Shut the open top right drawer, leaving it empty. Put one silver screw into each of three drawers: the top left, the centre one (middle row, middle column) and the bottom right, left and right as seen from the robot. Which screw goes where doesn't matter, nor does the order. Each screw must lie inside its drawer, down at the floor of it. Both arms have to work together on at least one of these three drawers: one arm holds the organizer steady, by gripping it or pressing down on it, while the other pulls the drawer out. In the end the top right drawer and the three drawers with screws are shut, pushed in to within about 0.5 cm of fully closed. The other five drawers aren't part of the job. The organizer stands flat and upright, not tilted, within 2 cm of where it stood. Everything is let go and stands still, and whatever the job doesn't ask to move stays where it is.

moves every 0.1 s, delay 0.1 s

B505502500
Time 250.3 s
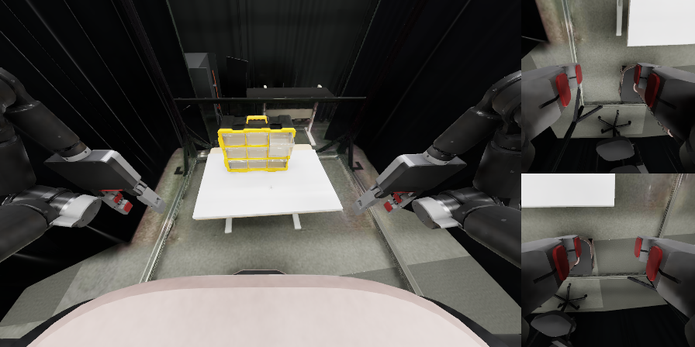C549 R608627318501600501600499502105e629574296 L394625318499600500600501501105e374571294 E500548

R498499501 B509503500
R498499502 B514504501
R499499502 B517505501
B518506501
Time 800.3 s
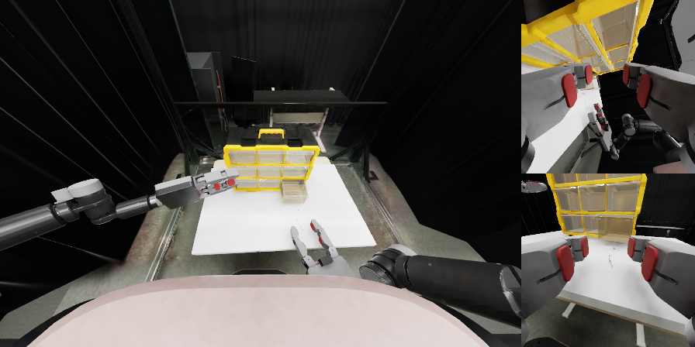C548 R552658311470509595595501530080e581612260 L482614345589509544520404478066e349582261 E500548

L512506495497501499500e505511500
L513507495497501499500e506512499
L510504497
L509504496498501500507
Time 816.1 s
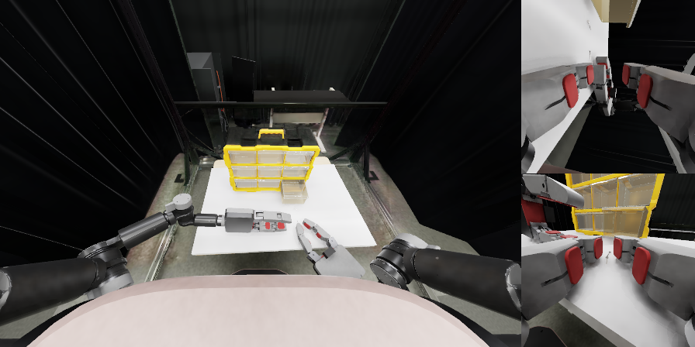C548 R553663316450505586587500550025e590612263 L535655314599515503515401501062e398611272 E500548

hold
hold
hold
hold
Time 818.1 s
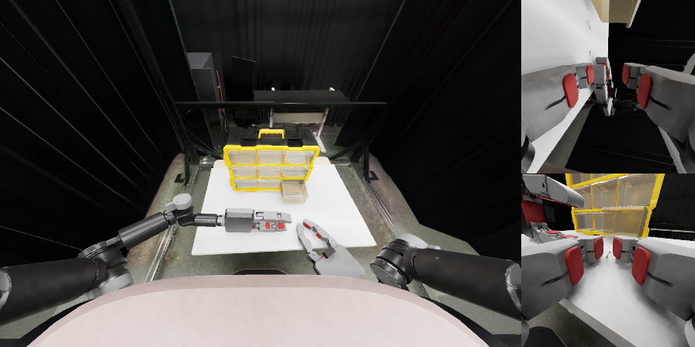C548 R553663316450505586587500550024e590612263 L535655314599515503515401501062e398611272 E500548

hold
hold
hold
hold
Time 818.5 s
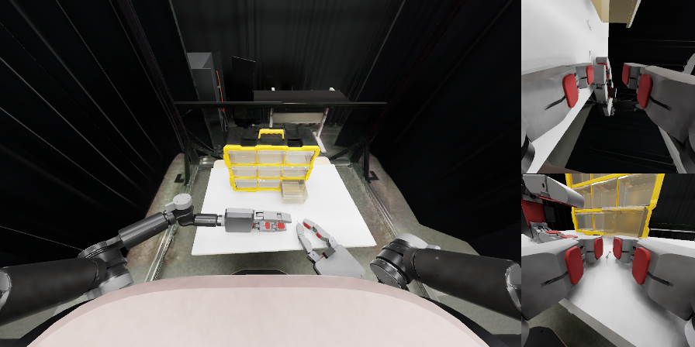C548 R553663316450505586587500550025e590612263 L535655314599515503515401501062e398611272 E500548

hold
hold
hold
hold
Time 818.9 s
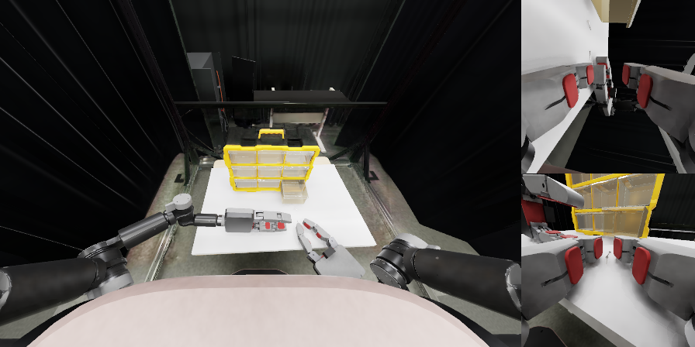C548 R553663316450505586587500550025e590612263 L535655314599515503515401501062e398611272 E500548

hold
hold
hold
hold
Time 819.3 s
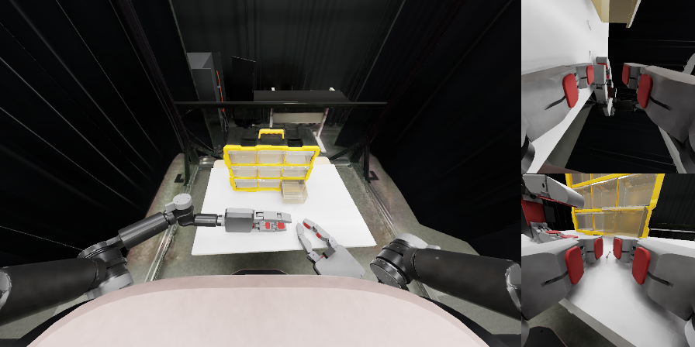C548 R553663316450505586587500550024e590612263 L535655314599515503515401501062e398611272 E500548

hold
hold
hold
hold
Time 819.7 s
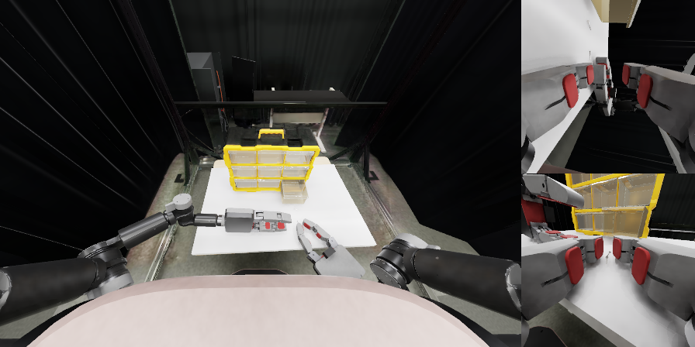C548 R553663316450505586587500550025e590612263 L535655314599515503515401501062e398611272 E500548

hold
hold
hold
hold
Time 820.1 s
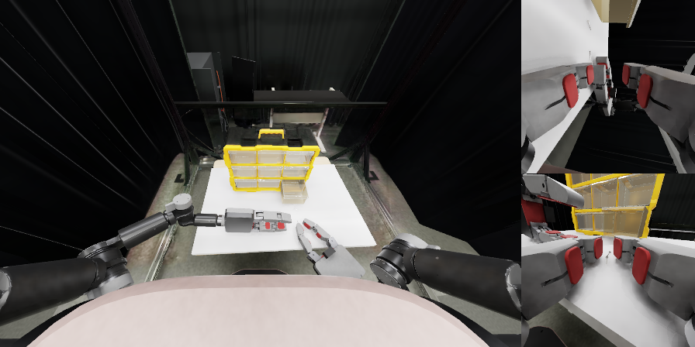C548 R553663316450505586587500550025e590612263 L535655314599515503515401501062e398611272 E500548

hold
hold
hold
hold
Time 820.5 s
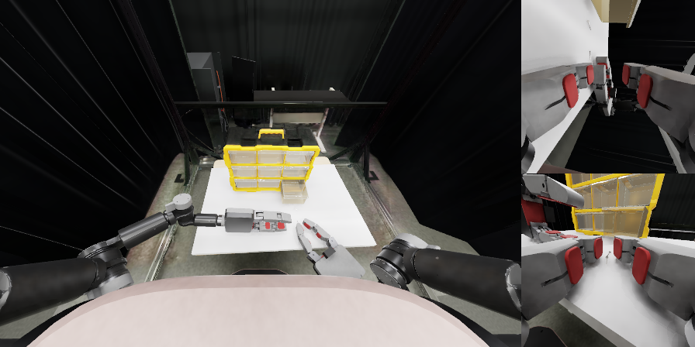C548 R553663316450505586587500550025e590612263 L535655314599515503515401501062e398611272 E500548

hold
hold
hold
hold
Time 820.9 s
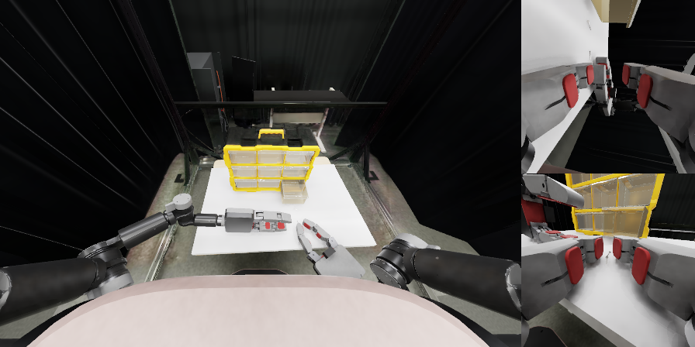C548 R553663316450505586587500550024e590612263 L535655314599515503515401501062e398611272 E500548

hold
hold
hold
hold
